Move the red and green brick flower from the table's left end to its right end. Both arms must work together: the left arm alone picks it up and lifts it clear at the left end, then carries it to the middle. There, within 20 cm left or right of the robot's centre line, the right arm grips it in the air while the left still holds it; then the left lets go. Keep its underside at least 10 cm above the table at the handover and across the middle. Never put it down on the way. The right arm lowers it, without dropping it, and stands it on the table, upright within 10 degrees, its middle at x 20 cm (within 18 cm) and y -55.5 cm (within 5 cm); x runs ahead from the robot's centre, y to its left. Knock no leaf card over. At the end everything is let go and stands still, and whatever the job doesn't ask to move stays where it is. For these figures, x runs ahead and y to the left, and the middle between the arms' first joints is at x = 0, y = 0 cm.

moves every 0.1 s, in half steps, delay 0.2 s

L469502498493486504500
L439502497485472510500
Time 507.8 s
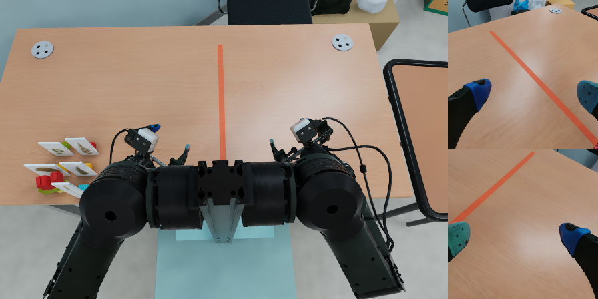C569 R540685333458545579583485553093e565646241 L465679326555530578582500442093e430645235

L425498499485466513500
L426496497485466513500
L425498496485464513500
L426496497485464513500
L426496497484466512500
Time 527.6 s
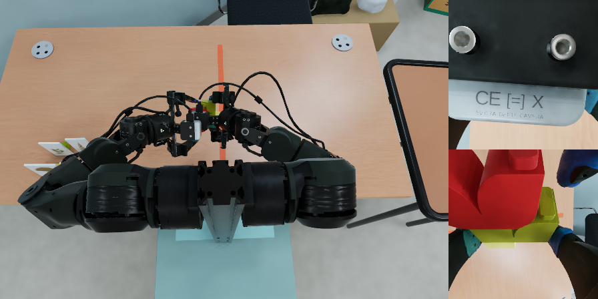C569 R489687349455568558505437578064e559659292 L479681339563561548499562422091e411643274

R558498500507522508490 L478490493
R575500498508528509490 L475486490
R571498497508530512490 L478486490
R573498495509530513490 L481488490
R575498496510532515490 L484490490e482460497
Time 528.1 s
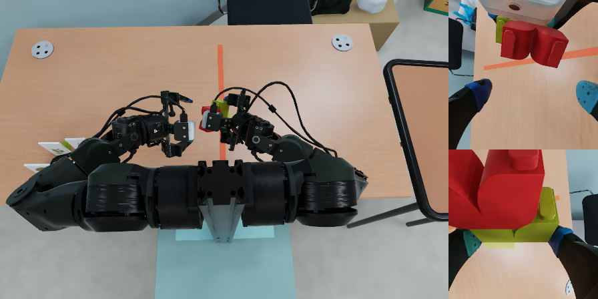C569 R501687349462562568523435572064e565657285 L475679338563561548499562422091e409639273

R547500496505520509490 L489494494e489470502
R544498496504520507490 L492496494
R561492500509528513490 L492492494
R551500498507520508490 L492494494
R550502497507520508490e510490465 L492494494
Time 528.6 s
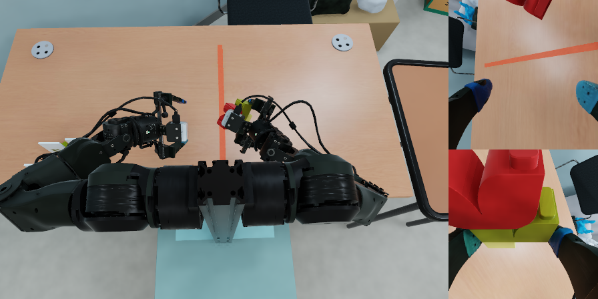C569 R515686348472555579544434561064e571654276 L472678337563561548499562422091e406633272

R562496499509530513490e510488460 L492494494
R553500497505522506490 L495496497
R549498495507520508490 L496496495
R562494499510530512490 L493494495
R550500497507522508490 L495496497
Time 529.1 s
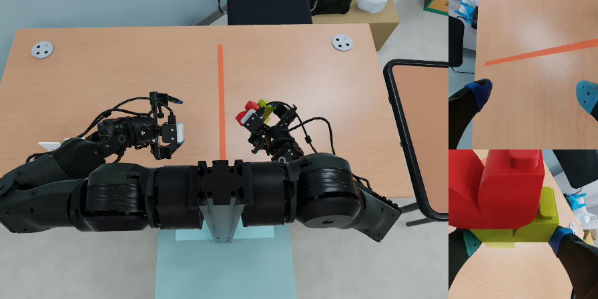C569 R529686347486547587562436545064e575651268 L470676336563561548499562422091e405629271

R550500497507520508490 L497498497
R568500496508530512490 L497496497
R554502498505522506490 L497496497
R551502498505520506490e484506463
R567498498509530511490e476510454
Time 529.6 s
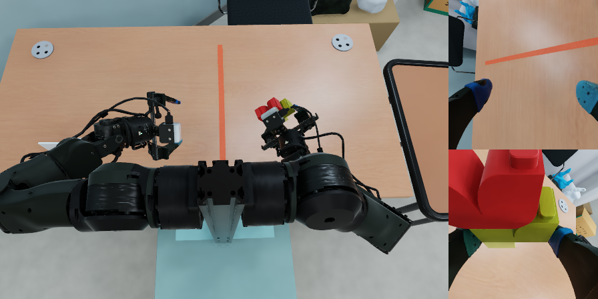C569 R541686346500542591576441527064e576648263 L468676335563561548499562422091e405627271

R554504495505524509490
R553504491507524508490
R566502491509530511490e469512461
R550506491504522507490e463516463
R551510485505524509490
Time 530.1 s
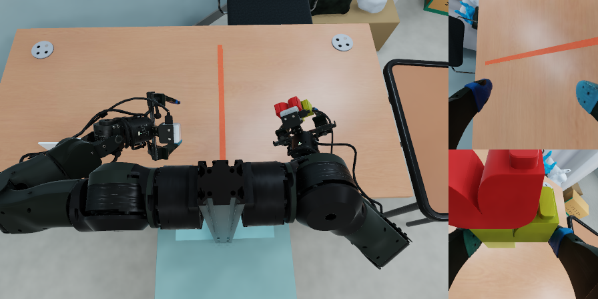C569 R554685346516537592584446507064e573649256 L468676335563561548499562422091e405626271

R564510482508530512490
R554512483504524507490
R551512480505522506490e457514471
R560514472509528511490e443518467
R555518471505524509490
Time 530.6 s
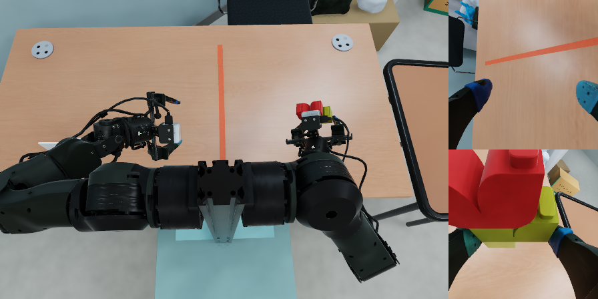C569 R568687342532534588588455485064e565651248 L468675335563561548499562422091e404626271

R552516474504524507490
R559518470506528510490
R552518471507524508490e460514490
R553518470505524506490e458514491
R559520467508528512490
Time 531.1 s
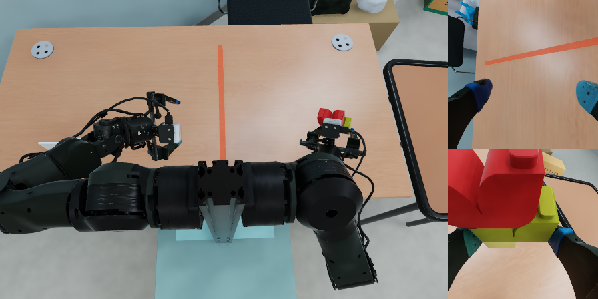C569 R580691336547533582587464465064e557654244 L468675335563561548499562422091e404626271

R553514476507524508490
R552514474507524508490
R559518470508528512490
R550516472505522509490
R549514474507522508490e479514513
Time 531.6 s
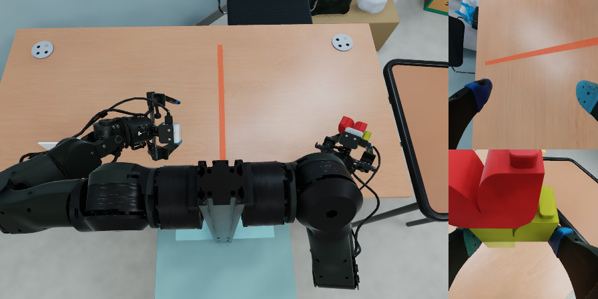C569 R593695329561534572579474445064e551657244 L468675335563561548499562422091e404626271

R557518472509528511490e480518517
R550516472507526508490
R549520474507522508490
R553528470508526512490
R546526471505524509490
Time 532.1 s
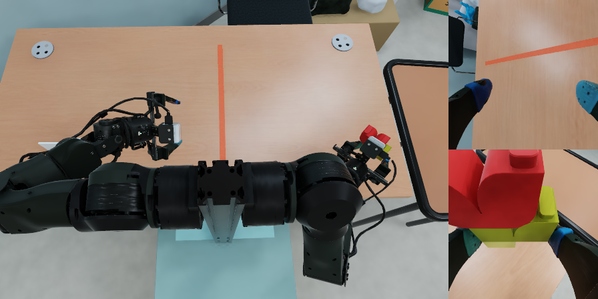C569 R606699322572536560568484428064e548659247 L468675335563561548499562422091e404626271

R543530473507522508490
R546540471506526510490
R542542469505524509490
R534542476505520506490
R531546478504518507490
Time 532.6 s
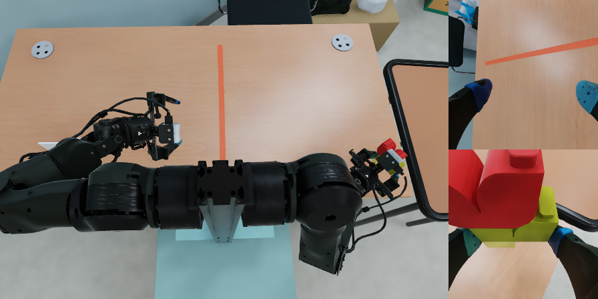C569 R618708314580541544550495413064e548663253 L468675335563561548499562422091e404626271

R528542481502514506490
R521524487501510502490
R515522490501508502490
R513520494503506500490
R513518494501506502490
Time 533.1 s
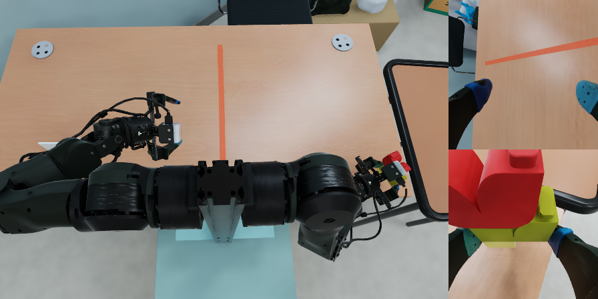C569 R623717310582544536540500408064e549664260 L468675335563561548499562422091e404626271

R510516496
R510512496502502499490
R509512495503504500490
R509512495
R509510498500504500490
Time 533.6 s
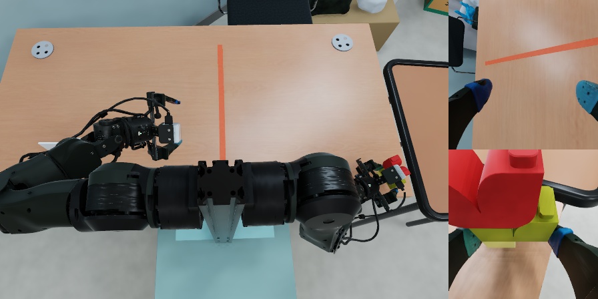C569 R625722308583545534537501407064e550665264 L468675335563561548499562422091e404626271

R509506498
R507500499
R506496500
R506496500
R506496500
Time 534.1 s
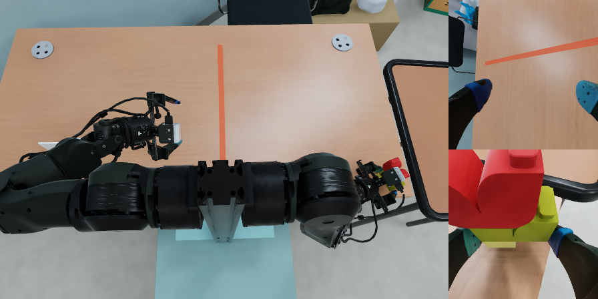C569 R625724308583545532535501407064e551665266 L468675335563561548499562422091e404626271

R506496500
R503498500
hold
hold
R501504502
R501510502
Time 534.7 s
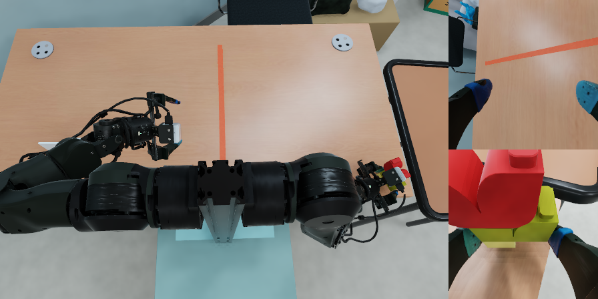C569 R626724308583545532535501406064e552665266 L468675335563561548499562422091e404626271

R500510500
R497512500
R498514501
R498512501
R500510500
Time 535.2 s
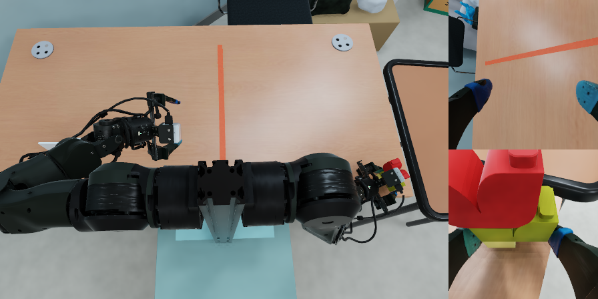C569 R626726308584544532535502406064e552665268 L468675335563561548499562422091e404626271

R500510500
R498512501
R496514501
R494518500
R493522498
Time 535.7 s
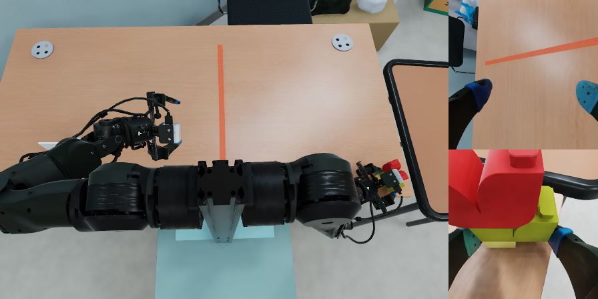C569 R627727308585543532535502406064e554665272 L468675335563561548499562422091e404626271

R489526496497498505490
R489528494497498505490
R486530493495500507490
R500500500500500500490
R500500500500500500490
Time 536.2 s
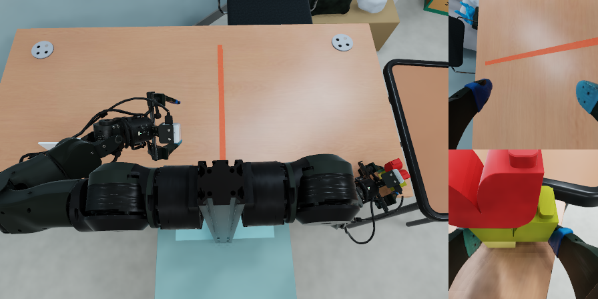C569 R629727309586538533535503406064e557664276 L468675335563561548499562422091e404626271

R496504498
R496506498
R494506500
R494506500
R494508500497498505490
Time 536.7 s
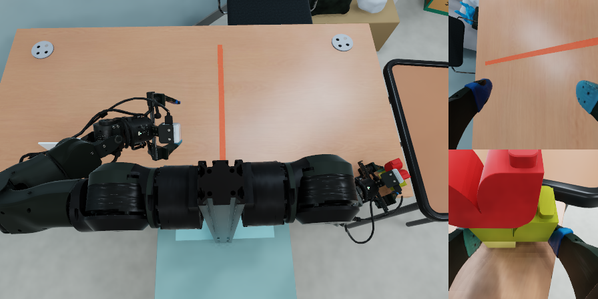C569 R629727309586538533535503406064e557663277 L468675335563561548499562422091e404626271

R497506500495500507490
R499504498494500508490
R497504500494500508490
R497504500
R496504498
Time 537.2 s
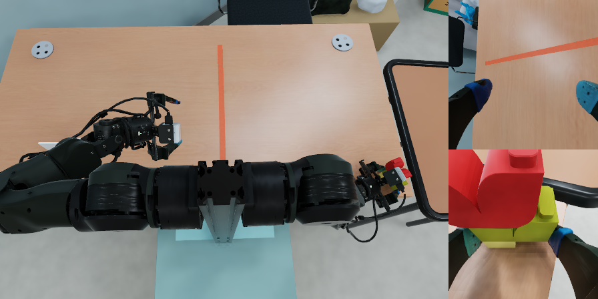C569 R630727309584543532535501406064e557664276 L468675335563561548499562422091e404626271

R496504498
R496504498
R496504498
R496504498
R496502498
R497502500
hold
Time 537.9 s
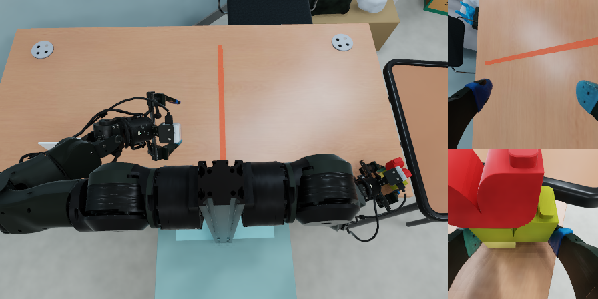C569 R630727309584543532535501406064e557664275 L468675335563561548499562422091e404626271

hold
R500502500501500502527
R500502500501500502527
R500500500500500500522
R501496502502500499505
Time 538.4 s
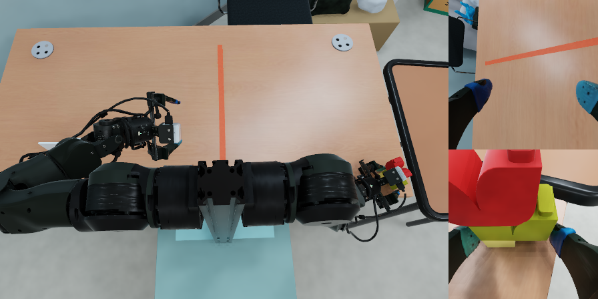C569 R629728309584544532535501406077e556664274 L468675335563561548499562422091e404626271

hold
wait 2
R478480493
R453462482
R442454476
R448448479
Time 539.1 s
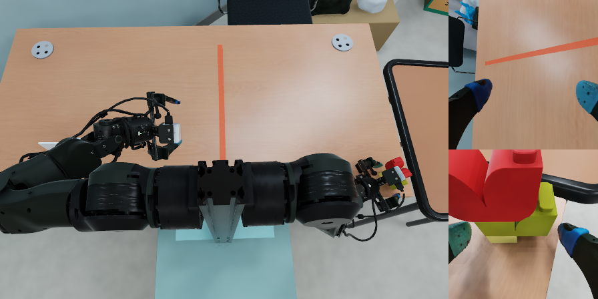C569 R626726308584545532535501406090e553665270 L468675335563561548499562422091e404626271

R447446482
R443448480
R465470488
R490488498e500492484
Re508496493
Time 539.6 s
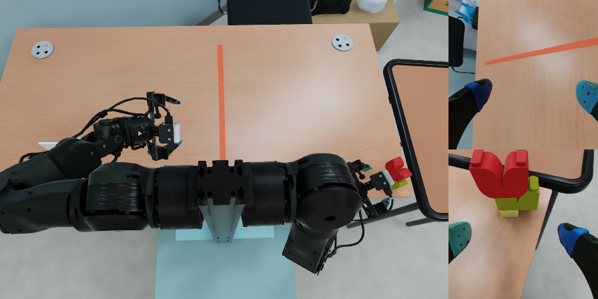C569 R612715303584544532534502406090e540664253 L468675335563561548499562422091e404626271

R501496502
R504494502
R504496502
R503496500
hold
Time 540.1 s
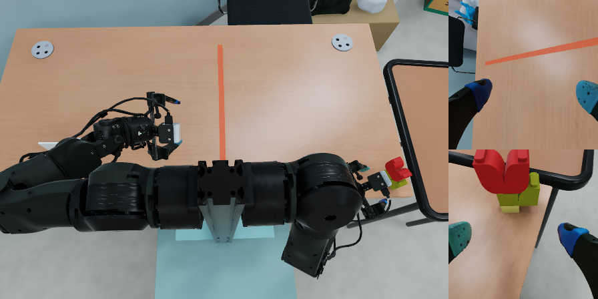C569 R611715302584545532535502406090e539663251 L468675335563561548499562422091e404626271

hold
hold
hold
hold
hold
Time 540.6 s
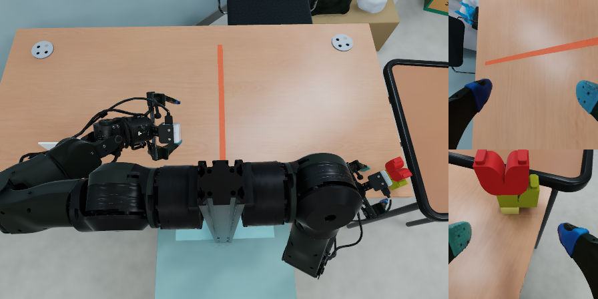C569 R611715302584544532535502406090e539663251 L468675335563561548499562422091e404626271

hold
hold
hold
hold
hold
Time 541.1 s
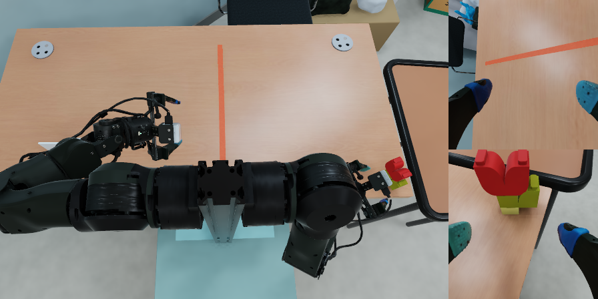C569 R611714302584544532535502406090e539663251 L468675335563561548499562422091e404626271

hold
hold
hold
hold
hold
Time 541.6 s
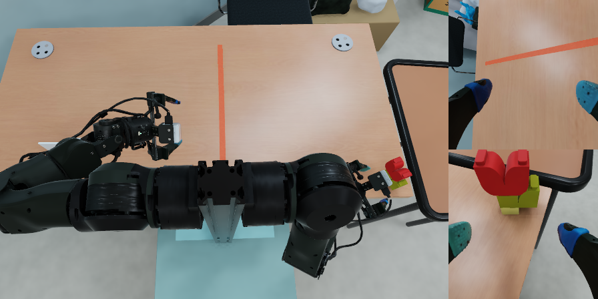C569 R611714302584544532535502406090e539663251 L468675335563561548499562422091e404626271

done
